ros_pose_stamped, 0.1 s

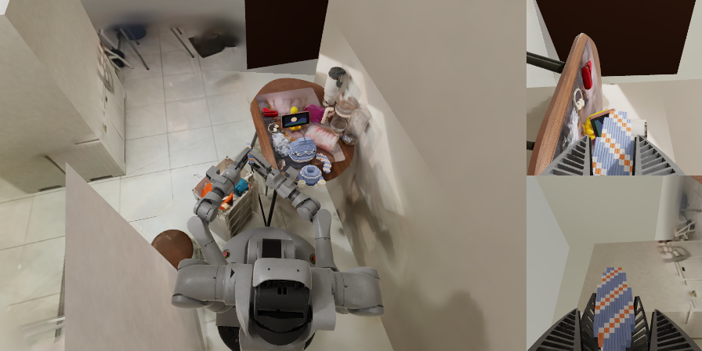R 595 109 123, 65 76 8, 1 9 -100, 70. L 621 136 126, 90 -42 -9, 7 -7 100, 41. Camera -135 48 1194, 52 1 -86, 5 -100 2
right_pose: {position: {x: 0.5945, y: 0.1090, z: 0.1225}, orientation: {x: -0.631, y: 0.252, z: -0.236, w: 0.695}}
right_gripper: {position: 0.0700}
left_pose: {position: {x: 0.6211, y: 0.1356, z: 0.1261}, orientation: {x: 0.629, y: 0.387, z: 0.371, w: 0.563}}
left_gripper: {position: 0.0410}

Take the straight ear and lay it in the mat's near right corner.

right_pose: {position: {x: 0.5966, y: 0.1070, z: 0.1233}, orientation: {x: -0.630, y: 0.251, z: -0.239, w: 0.695}}
right_gripper: {position: 0.0697}
left_pose: {position: {x: 0.6210, y: 0.1356, z: 0.1260}, orientation: {x: 0.629, y: 0.386, z: 0.371, w: 0.563}}
left_gripper: {position: 0.0000}
